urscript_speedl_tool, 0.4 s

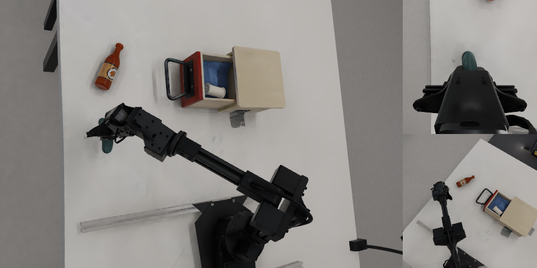R 198 708 108, -1 100 1, 97 1 22, 19. Camera 766, 50 85 15, 86 -51 0

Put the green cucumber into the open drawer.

speedl(in_tool([-0.004, 0.005, 0.009, -0.03, -0.02, 0.00]), a=5)
rq_move(217)
